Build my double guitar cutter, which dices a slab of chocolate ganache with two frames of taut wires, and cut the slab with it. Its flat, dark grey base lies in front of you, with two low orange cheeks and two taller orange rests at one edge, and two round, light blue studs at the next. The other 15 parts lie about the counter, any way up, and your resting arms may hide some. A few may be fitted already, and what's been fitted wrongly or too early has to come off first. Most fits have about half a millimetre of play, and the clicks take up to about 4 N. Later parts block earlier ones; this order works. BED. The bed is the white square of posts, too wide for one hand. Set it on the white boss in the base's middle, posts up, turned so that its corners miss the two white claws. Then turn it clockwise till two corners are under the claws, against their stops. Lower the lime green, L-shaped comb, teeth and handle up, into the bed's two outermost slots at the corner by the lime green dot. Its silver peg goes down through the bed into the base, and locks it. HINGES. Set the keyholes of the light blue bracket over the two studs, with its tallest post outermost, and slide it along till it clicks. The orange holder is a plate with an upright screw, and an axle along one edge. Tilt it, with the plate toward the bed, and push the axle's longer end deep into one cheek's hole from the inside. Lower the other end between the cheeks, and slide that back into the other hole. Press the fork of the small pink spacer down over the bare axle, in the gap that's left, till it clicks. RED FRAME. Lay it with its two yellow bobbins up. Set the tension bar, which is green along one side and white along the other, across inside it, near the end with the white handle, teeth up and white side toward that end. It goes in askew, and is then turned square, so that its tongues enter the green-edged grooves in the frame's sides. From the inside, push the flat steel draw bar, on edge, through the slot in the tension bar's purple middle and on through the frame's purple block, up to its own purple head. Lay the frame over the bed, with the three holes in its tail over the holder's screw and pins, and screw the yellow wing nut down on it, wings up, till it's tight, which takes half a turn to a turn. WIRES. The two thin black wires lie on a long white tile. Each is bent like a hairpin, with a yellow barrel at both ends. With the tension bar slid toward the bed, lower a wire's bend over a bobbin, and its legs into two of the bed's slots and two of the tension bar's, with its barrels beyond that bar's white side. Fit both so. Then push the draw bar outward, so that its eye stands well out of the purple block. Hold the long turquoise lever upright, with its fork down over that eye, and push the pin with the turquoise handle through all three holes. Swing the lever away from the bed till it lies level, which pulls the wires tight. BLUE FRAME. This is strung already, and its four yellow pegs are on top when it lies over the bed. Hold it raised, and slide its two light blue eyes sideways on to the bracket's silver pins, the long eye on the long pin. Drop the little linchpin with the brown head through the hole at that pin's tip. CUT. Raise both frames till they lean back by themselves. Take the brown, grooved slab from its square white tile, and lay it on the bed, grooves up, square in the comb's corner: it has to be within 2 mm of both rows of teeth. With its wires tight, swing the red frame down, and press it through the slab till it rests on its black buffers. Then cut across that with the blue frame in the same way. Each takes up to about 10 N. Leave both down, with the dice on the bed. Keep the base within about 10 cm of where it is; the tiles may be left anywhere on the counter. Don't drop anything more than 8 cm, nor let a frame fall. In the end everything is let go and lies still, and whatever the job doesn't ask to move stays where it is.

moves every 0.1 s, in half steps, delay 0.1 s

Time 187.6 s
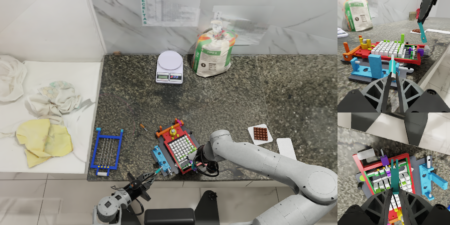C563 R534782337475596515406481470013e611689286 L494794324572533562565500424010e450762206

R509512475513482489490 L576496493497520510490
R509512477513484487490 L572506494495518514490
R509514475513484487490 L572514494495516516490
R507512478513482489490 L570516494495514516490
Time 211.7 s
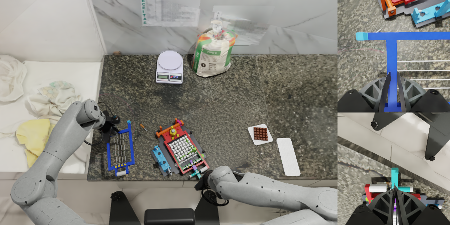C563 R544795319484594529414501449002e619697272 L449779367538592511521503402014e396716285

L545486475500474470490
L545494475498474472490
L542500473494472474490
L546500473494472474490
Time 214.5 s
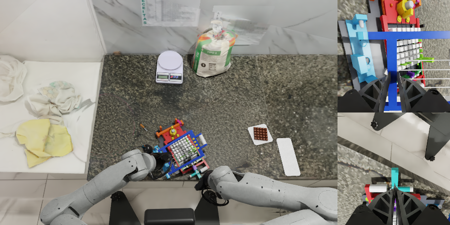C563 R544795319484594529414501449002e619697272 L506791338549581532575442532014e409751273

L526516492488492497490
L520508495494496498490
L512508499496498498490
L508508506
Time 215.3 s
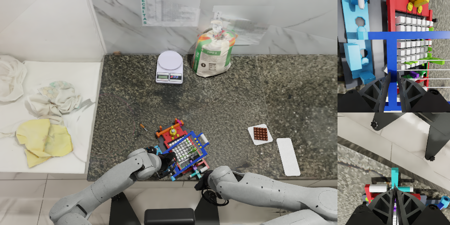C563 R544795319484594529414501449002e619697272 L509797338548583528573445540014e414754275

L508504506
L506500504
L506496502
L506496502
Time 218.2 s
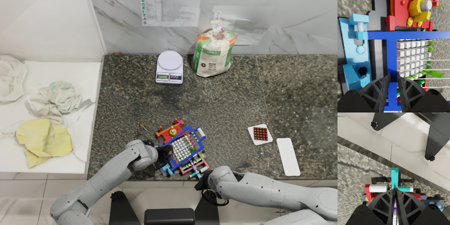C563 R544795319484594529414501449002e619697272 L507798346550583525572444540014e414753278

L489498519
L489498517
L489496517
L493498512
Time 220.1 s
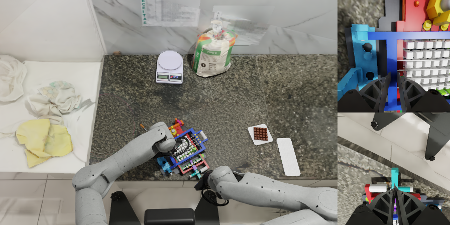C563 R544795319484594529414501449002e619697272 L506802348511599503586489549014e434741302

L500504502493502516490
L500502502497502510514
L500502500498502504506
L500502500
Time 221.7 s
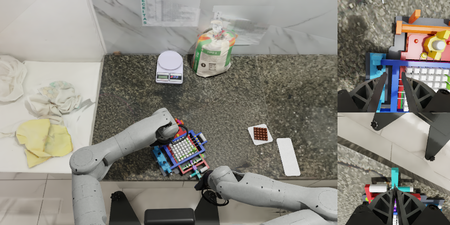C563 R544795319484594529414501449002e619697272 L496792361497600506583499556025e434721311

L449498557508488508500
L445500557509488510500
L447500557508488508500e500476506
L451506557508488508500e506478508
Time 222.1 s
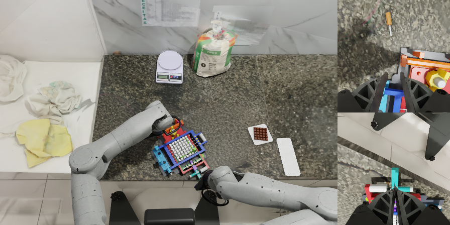C563 R544795319484594529414501449002e619697272 L486792373492599511578500562025e434719312

L449508557509488510500
L455512551508490508500
L472510532504494504500
L479516521502494504500
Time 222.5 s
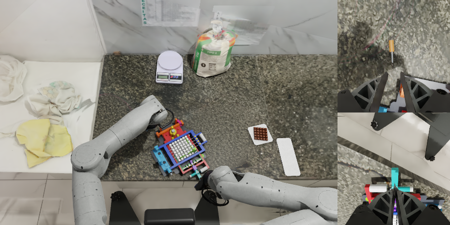C563 R544795319484594529414501449002e619697272 L477794382486598515574500568025e436717313

L483520519502496504500
L481522517502496504500
L485520515
L489516513502498502500
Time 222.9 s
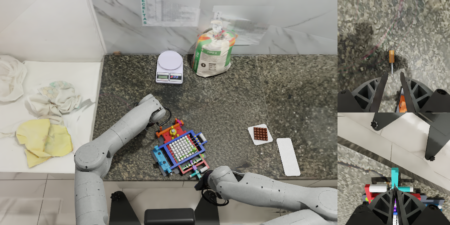C563 R544795319484594529414501449002e619697272 L474797386484597517572500569025e438718313

L490514509
L490512507502498502500
L490510507
L492510506500498502500
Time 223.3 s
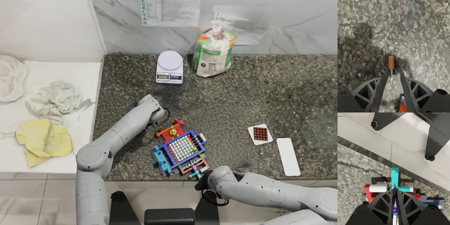C563 R544795319484594529414501449002e619697272 L473799388483597518571500570025e439719313

L492510506
L494508504500498502500
L494506502
L498504500
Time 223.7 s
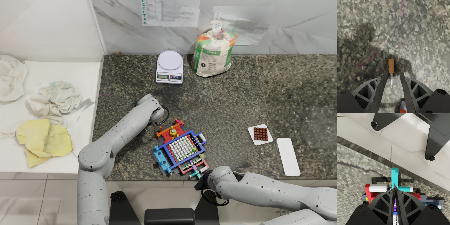C563 R544795319484594529414501449002e619697272 L472800389482597518570500571025e441719314

hold
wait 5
L494526504
L489554509
L486556503
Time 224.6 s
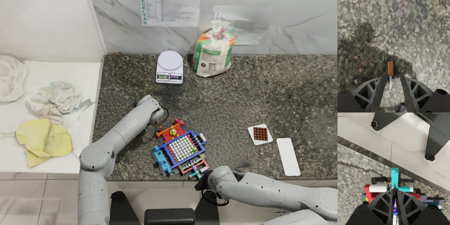C563 R544795319484594529414501449002e619697272 L471805390482597519570500571025e442721313

L492544502
L498522502500500500475
L500508498500500500475
L502500500500500500488
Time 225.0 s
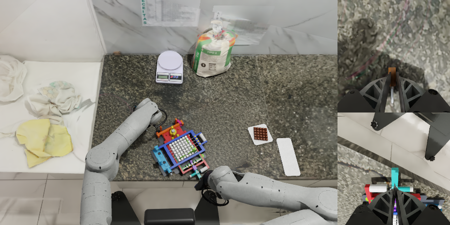C563 R544795319484594529414501449002e619697272 L470811391482597518570500571010e445724313

L498500500500500500490
L498500500500500500490
L500498500500500500490
hold
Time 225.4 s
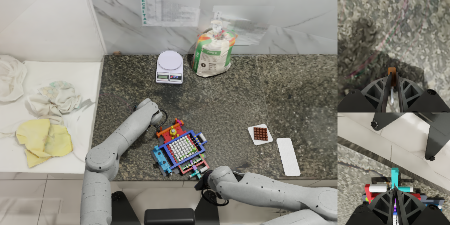C563 R544795319484594529414501449002e619697272 L470811391482597518570500571010e444723313

hold
L496476498500506500490
L496452496500512500490
L494460496502524498490
L492480492502534498490
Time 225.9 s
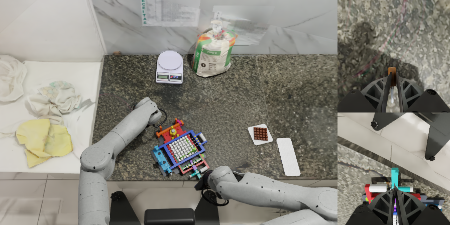C563 R544795319484594529414501449002e619697272 L470805390484597520577500564010e439721312

L487496487500538500490
L487498489500538500490
L489498489500538500490
L487498489500536500490
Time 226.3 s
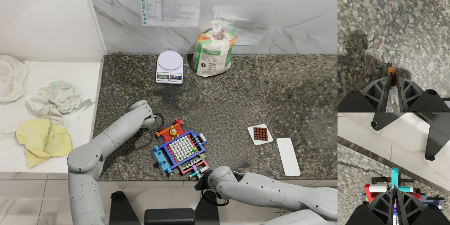C563 R544795319484594529414501449002e619697272 L468805387490597523592500539010e429719310

L489498489502536500490
L489498489502538500490
L489498487500538502490
L487498487500536502490
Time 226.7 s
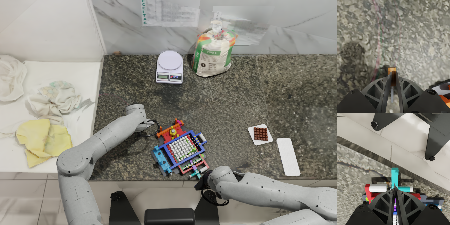C563 R544795319484594529414501449002e619697272 L466805384497597526599500513010e422717308

L489498489500536500490e469500484
L487498489500536500490e471500484
L491500487500536498490
L491502485500538500490
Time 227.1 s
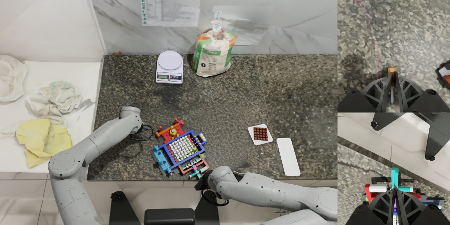C563 R544795319484594529414501449002e619697272 L465805382504597525599499485010e417716305

L489500487500538500490
L489498487500538500490
L489498489500536500490e486468497
L489498487500536500490e490462501
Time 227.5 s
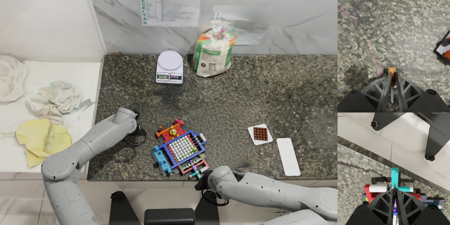C563 R544795319484594529414501449002e619697272 L464805378513597522589498455010e413713303

L485494491502538502490
L487494491502538502490
L489498489500536500490
L489498489500536500490
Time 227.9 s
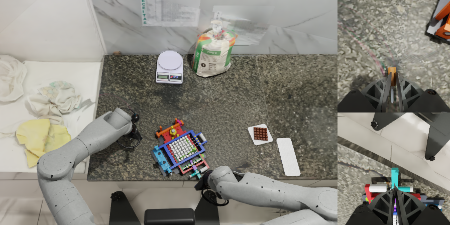C563 R544795319484594529414501449002e619697272 L462805376518597519575499434010e411708303

L485496491502536502490e504462506
L487496491502538502490e508464508
L487494491500538502490
L491496490500538502490
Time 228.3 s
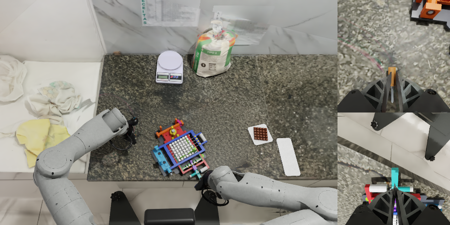C563 R544795319484594529414501449002e619697272 L460805373523596513555499416010e412702303

L491498490500538502490
L493498490500538502490
L491498490502538502490
L491498489502538500490
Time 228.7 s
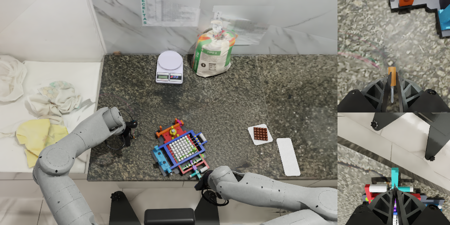C563 R544795319484594529414501449002e619697272 L458805370525596507529500404010e414700305

L491498489500538500490
L491498490500538502490
L493498490500538502490e504508504
L491500489500538500490e502510502
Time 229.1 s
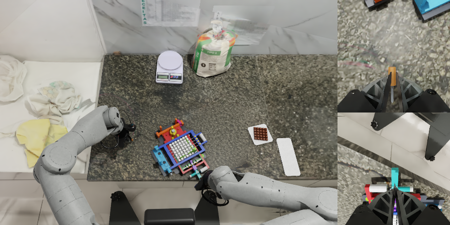C563 R544795319484594529414501449002e619697272 L456805368525597500500500400010e415699305

L495500488500536498490
L489502487500536500490
L493502486500538502490
L491502489500538502490
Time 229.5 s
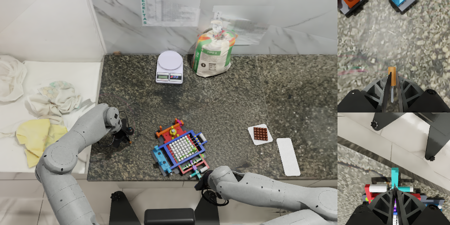C563 R544795319484594529414501449002e619697272 L454805365525596493474500404010e416700306

L498504494500524500490
L500510498500510500490
L500514496500508500490
L500514496500508500490
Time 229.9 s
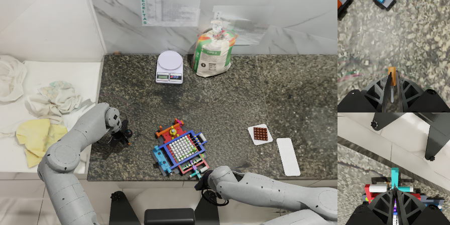C563 R544795319484594529414501449002e619697272 L454806364524596490462500408010e417701307

L500514498500506500490
L502512498
L504506500
R500500500500500500505
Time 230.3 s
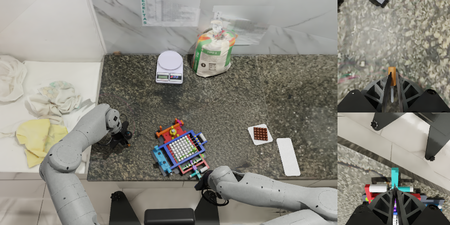C563 R544795319484594529414501449002e619697272 L454808363524596489459500409010e418702307

hold
hold
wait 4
L500506500
L500510500500502502490
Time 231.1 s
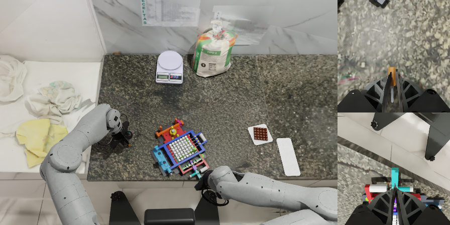C563 R544795319484594529414501449002e619697272 L454808364524596489459500409010e418702307

L500514498
L502514498
L500510498
L498504500
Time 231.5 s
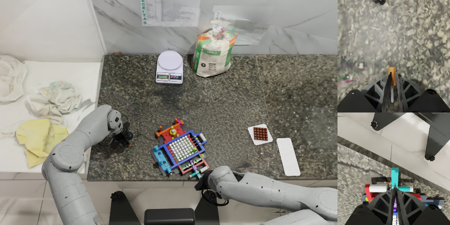C563 R544795319484594529414501449002e619697272 L454811363523597489458499409010e419703308

L498500500500500500514
L500500498500500500510
L500500498500500500507
hold
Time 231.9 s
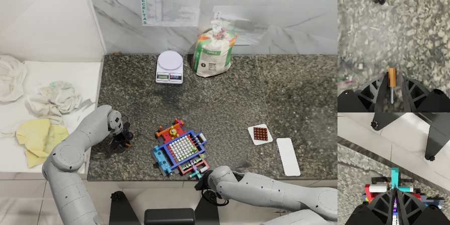C563 R544795319484594529414501449002e619697272 L454811363523597489458500409020e419703308

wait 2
L494474502
L492448502502500504500
L496452504509500515511
L506470502514502525511
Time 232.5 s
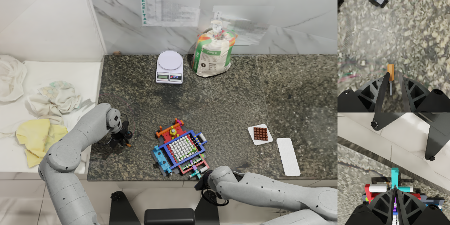C563 R544795319484594529414501449002e619697272 L452805364518598492459500409024e418698307

L514484495514502529500
L516488497514502531495
L516492495514504531494e521482509
L518492495514504529500e525488511
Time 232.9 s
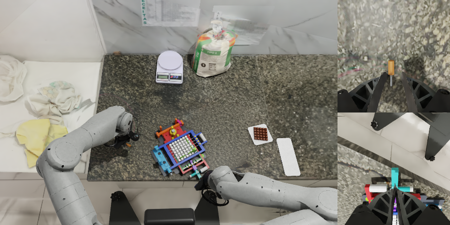C563 R544795319484594529414501449002e619697272 L453802364495600502460500408025e421692308

L522494493512504527500
L520494495514504531500
L514496495509502517500
L516498493507504518500
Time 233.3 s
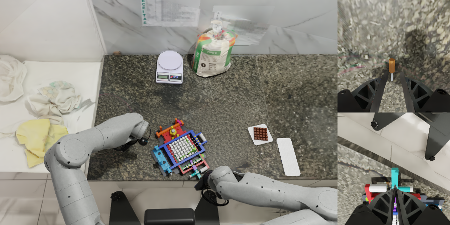C563 R544795319484594529414501449002e619697272 L456801362477597511459500409025e428690311

L508496498512500527500
L516498493505504518500
L510500495500504504500
hold
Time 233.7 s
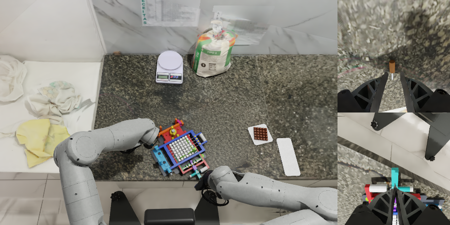C563 R544795319484594529414501449002e619697272 L457801362466593515459500409025e433690313

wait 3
L490526507
L483552511
L480556505
L488544501
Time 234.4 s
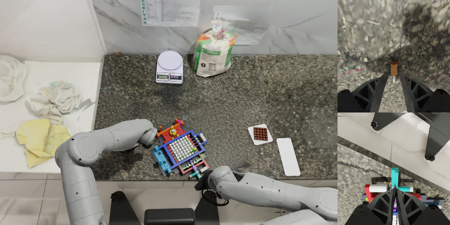C563 R544795319484594529414501449002e619697272 L454809364466593516459500409025e433693313

L496522500500500502475
L500510498500500502475
L504502500500502500488
L502502500500502500490
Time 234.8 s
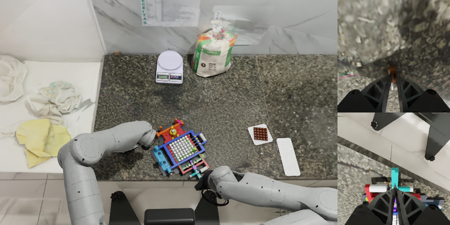C563 R544795319484594529414501449002e619697272 L453810364466593516459500409010e434696314

L502502500500500500490
L502502498498500500490
hold
hold
L504472496500500498490
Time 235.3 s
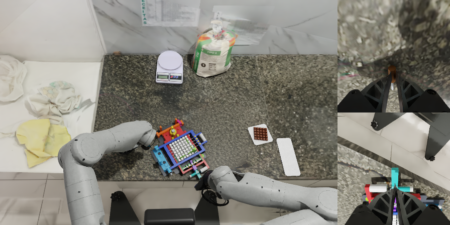C563 R544795319484594529414501449002e619697272 L453810364466593516458500409010e433694313

L506444494500500496490
L518410493497496482490
L531394486496492472490
L539388484496490466490e423458455
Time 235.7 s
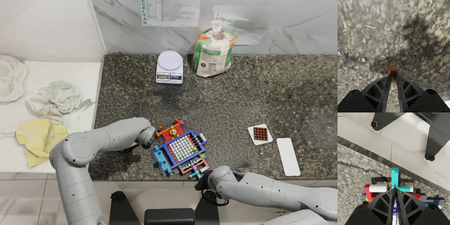C563 R544795319484594529414501449002e619697272 L458797360475596512460501408010e427688309

L543394479494492464490e423474453
L543420477494490460490
L545442475494490460490
L542464471494490462490
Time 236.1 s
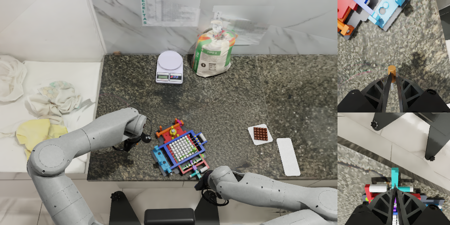C563 R544795319484594529414501449002e619697272 L467781354501600505467505406010e414684302

L544476473494490462490
L544488469492492462490
L542494469492492462490
L542498469492490460490
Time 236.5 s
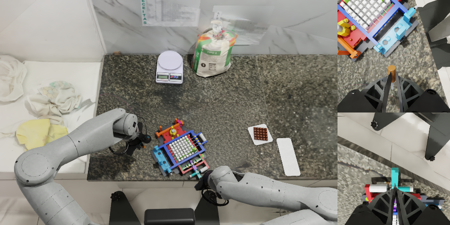C563 R544795319484594529414501449002e619697272 L477778348528596500474508404010e405689296

L542498469492490460490e460548468
L542500467492490462490
L544500467492490462490
L542500467490492463490
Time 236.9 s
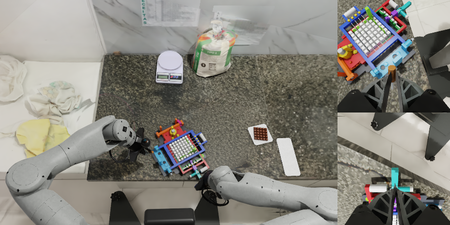C563 R544795319484594529414501449002e619697272 L487778342553585498482509402010e398697290

L542500469490492463490
L540506470490490463490
L540512466490490463490
L540520466490490463490
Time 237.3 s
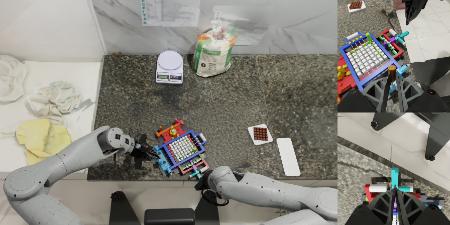C563 R544795319484594529414501449002e619697272 L497778335575567497490506401010e395704287

L542526465490492465490
L521520479493494480490e497538490
L517524483495496484490e500536492
L521520487497494478490
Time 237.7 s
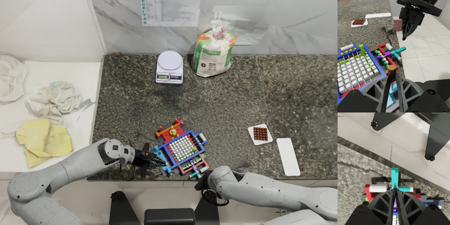C563 R544795319484594529414501449002e619697272 L503781331586551498495504400010e395711285

L521528483493494482490
L517522485493496486490
L511518491497498490490
L506520496
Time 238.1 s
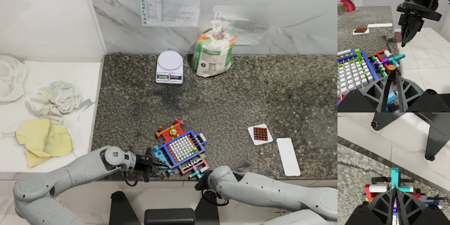C563 R544795319484594529414501449002e619697272 L507785328591541499498501400010e395716285

L504518498500500496490
L504514498
L502514498498500498490
L504512498500500496490
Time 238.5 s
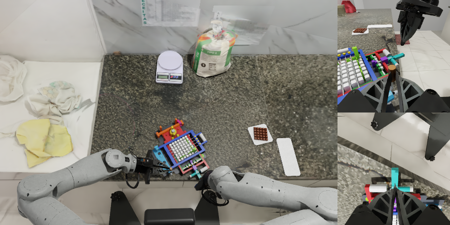C563 R544795319484594529414501449002e619697272 L508788327592539499498500400010e397719285

L504512500
L500510500
hold
hold
